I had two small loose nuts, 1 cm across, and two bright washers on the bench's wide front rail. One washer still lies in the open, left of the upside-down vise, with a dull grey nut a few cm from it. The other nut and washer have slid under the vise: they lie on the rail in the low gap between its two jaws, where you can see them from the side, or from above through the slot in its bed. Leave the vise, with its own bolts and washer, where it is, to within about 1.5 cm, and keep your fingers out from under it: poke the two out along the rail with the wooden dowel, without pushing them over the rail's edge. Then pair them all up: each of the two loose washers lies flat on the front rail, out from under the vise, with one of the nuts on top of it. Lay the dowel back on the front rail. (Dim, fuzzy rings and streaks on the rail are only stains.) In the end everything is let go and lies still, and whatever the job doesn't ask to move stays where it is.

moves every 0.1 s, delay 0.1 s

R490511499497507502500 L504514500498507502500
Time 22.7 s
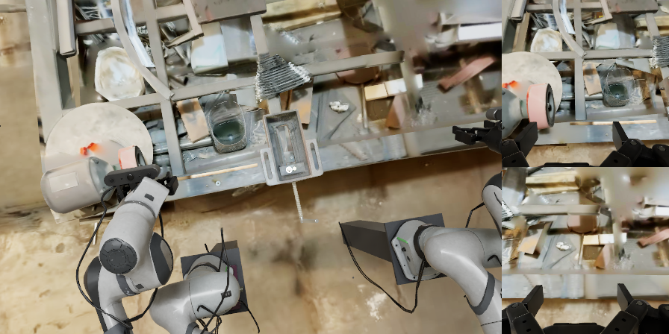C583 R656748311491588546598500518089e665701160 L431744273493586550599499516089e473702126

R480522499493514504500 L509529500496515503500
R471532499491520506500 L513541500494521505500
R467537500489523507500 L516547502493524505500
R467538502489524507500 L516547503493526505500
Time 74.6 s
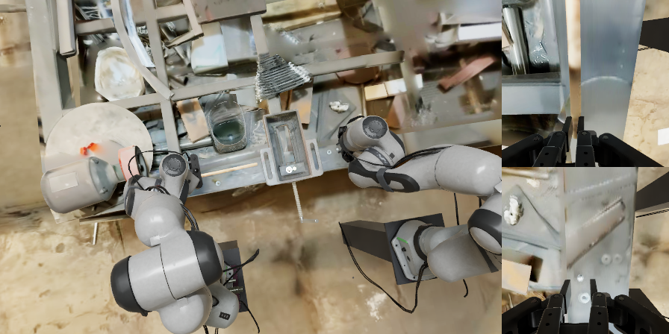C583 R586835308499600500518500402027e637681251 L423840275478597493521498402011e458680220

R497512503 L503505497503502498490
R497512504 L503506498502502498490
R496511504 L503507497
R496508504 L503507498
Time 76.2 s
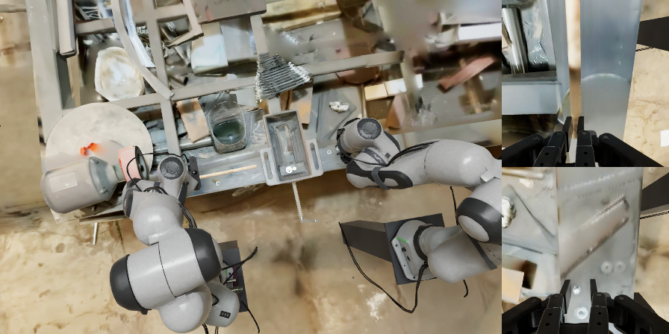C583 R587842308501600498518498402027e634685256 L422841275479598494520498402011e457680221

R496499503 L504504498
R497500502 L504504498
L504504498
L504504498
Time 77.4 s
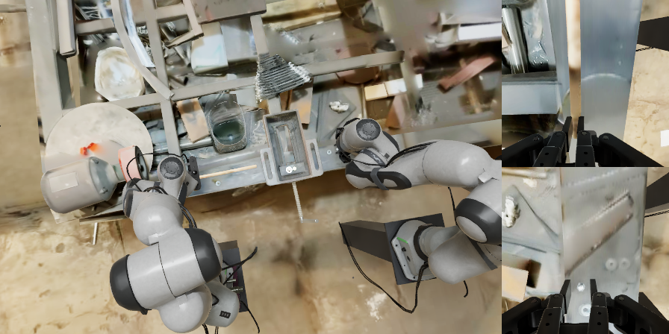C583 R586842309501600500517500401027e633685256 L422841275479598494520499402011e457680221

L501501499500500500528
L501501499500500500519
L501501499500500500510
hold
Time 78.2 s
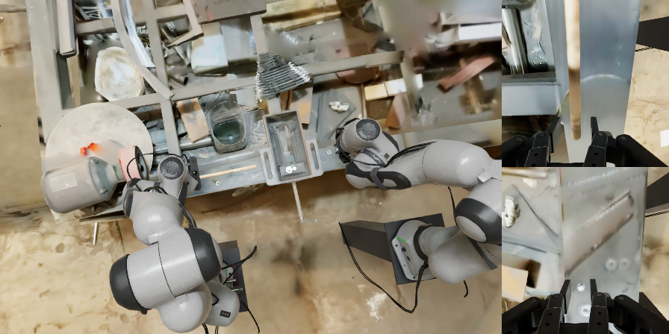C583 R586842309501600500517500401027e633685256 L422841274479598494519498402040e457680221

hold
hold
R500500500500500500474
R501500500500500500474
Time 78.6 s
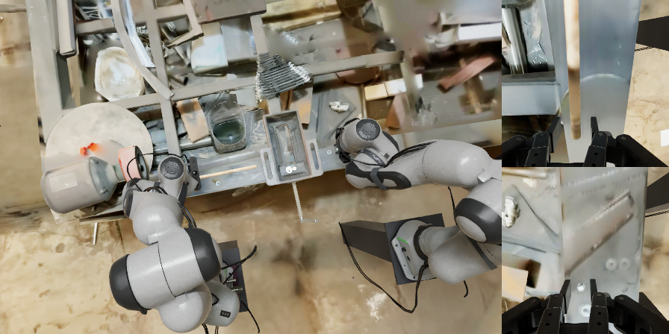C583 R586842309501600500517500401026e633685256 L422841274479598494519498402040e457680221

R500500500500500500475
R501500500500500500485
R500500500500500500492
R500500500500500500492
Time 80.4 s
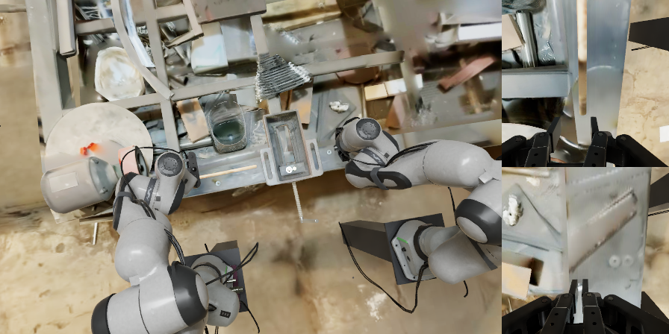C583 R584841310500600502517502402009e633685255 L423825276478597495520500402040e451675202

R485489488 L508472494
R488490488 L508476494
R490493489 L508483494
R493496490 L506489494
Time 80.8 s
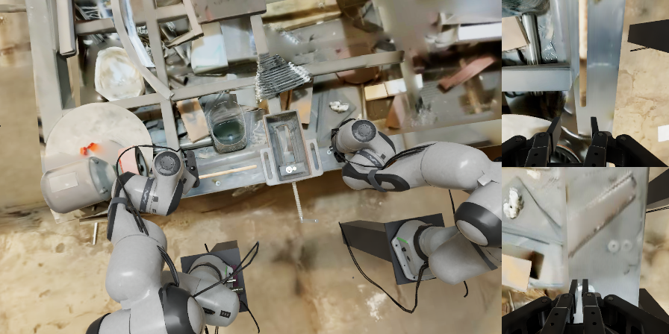C583 R580840308499600502518502402009e632684254 L424818276479598496520500402040e449674193

R494499491 L505494494
R496500492 L504496494
R497503493 L504497494
R498506494 L504496495
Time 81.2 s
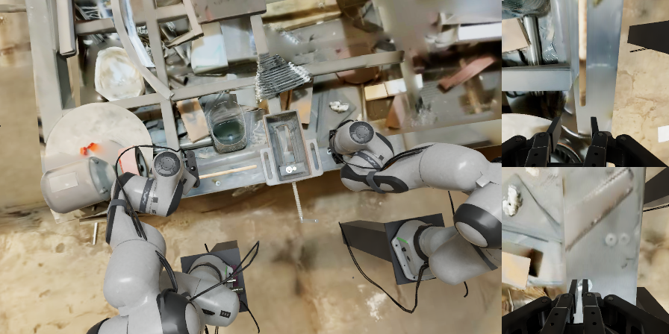C583 R578839307499600502517502402009e631685254 L424817276479598496520500402040e448674190

R499506495 L504496496
R498504496 L503497498
R498502497 L502498499
R498500497
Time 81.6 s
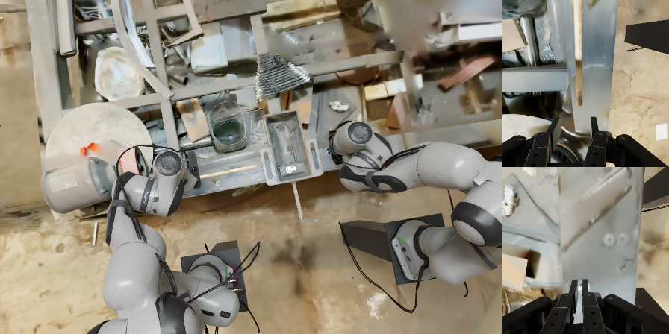C583 R578841307500600501517501402009e631685255 L425816275479598494520499402040e448674189

R498500497
R498499497
R499499497
R501499498
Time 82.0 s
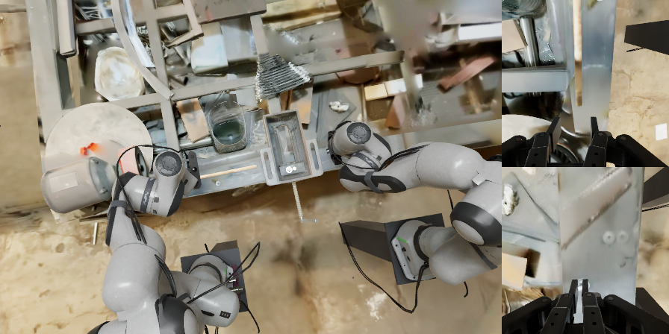C583 R577841306500600501517501402009e630685255 L425816275479598494520499402040e448674188

R502500499
R502500500
hold
hold
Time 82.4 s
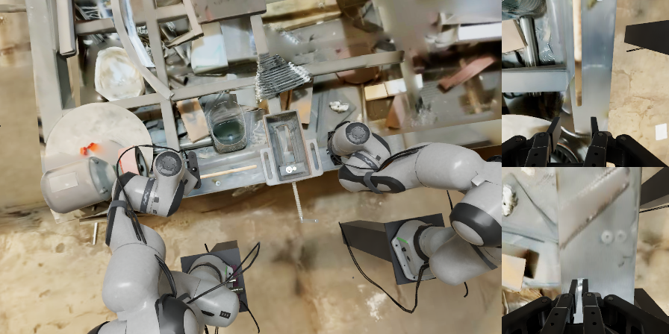C583 R578841306501600500517500401009e630685255 L425816275479598494520499402040e448674188

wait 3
R499500499
hold
hold
R499500499500500501523
R500500500500501501523
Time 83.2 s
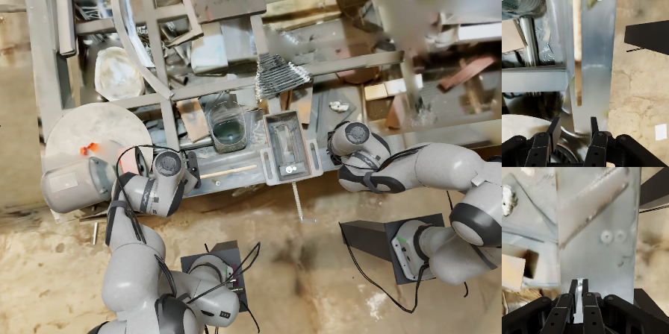C583 R578841306501600500517500401009e630685255 L425816275479598494520499402040e447674188

R500500500500501501522
R500500500500500501513
R500500500500500501505
hold
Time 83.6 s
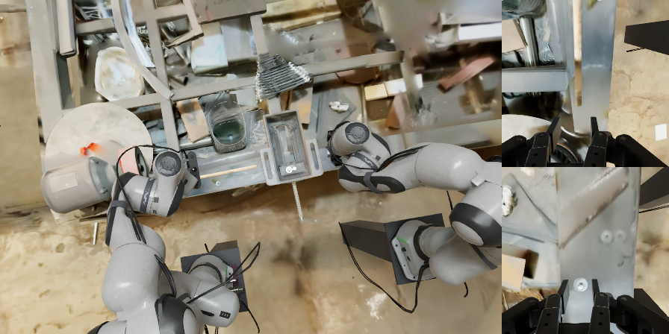C583 R578841306501600500517500401031e630685255 L425816275479598494520499402040e447674188

hold
hold
hold
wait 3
R499486498
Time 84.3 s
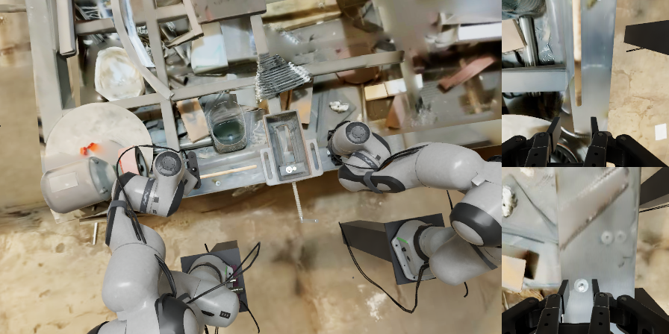C583 R578841306501600500516500401031e630685255 L425816275479598494520498402040e447674188

R499471498
R502456499
R507444499
R515436498
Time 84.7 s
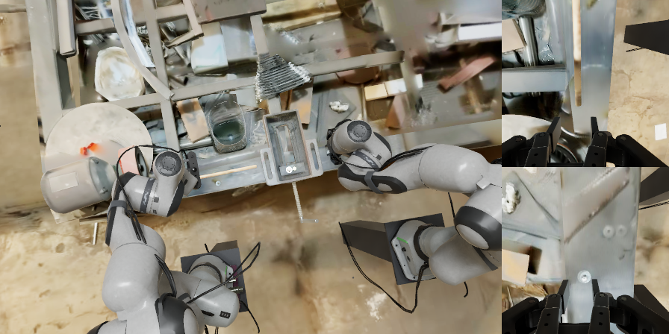C583 R576836307499600501516501401031e632683252 L425816275479598494520498402040e448674189

R520432496
R519449494
R516467492
R511484491
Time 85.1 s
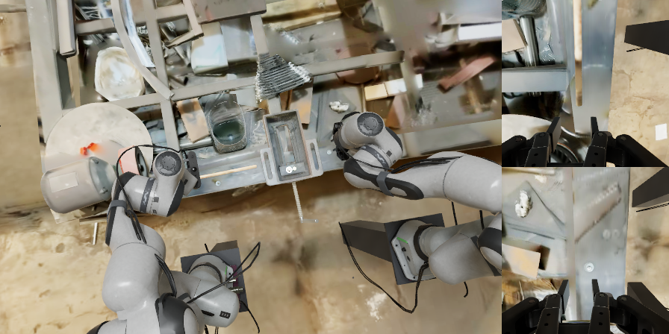C583 R578820309498600502517502401031e640678242 L425816275479598494520499402040e448674189

R509494491498500498500
R507497492498500498500
R506496494498500498500
R504495496
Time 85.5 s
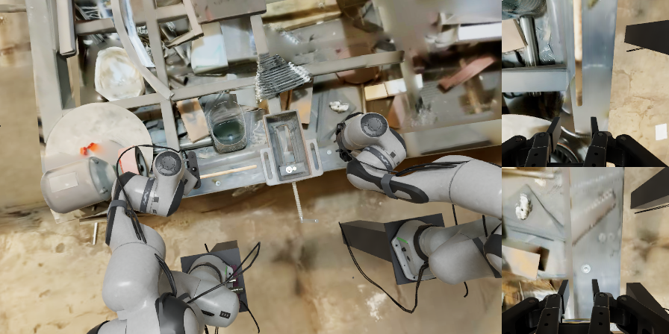C583 R580819307499600501517501401031e642677239 L425816275479598494520499402040e448674189

R502495498
R501496499
R500498500
hold
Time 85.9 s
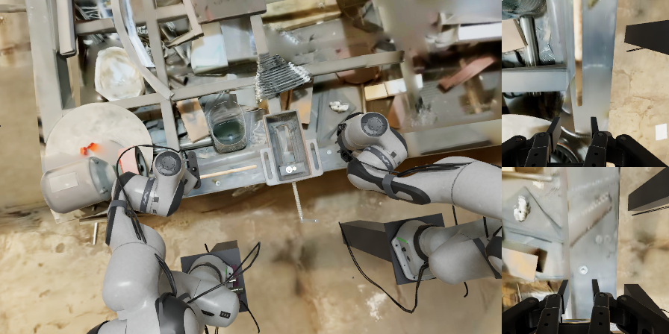C583 R581817306500600500517500401031e642676238 L425816275479598494520499402040e448674189

hold
hold
hold
hold
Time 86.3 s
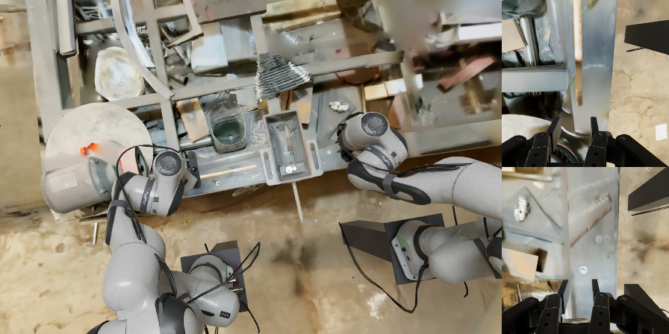C583 R581817306500600500517500401031e642676238 L425816275479598494520499402040e448674189

hold
hold
hold
hold
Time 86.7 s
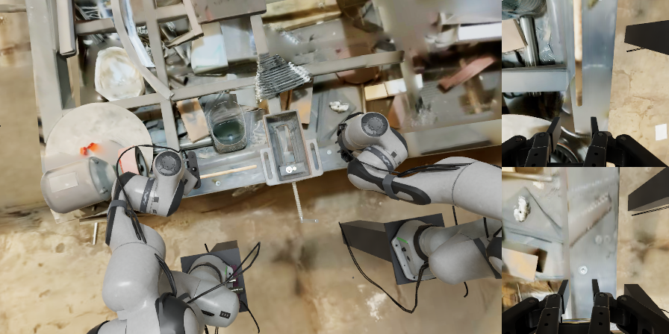C583 R581817306500600500517500401031e642676238 L425816275479598494520499402040e448674189

hold
hold
hold
hold
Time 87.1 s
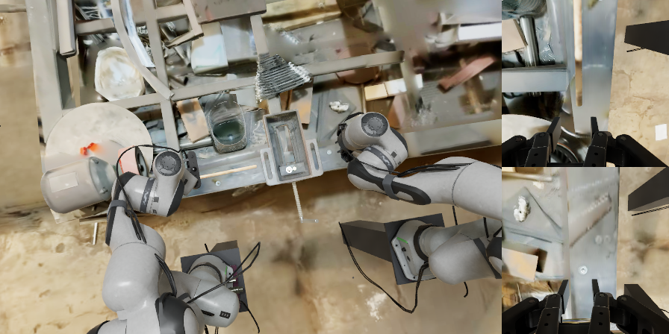C583 R581817306500600500517500401031e642676238 L425816275479598494520499402040e448674189

done
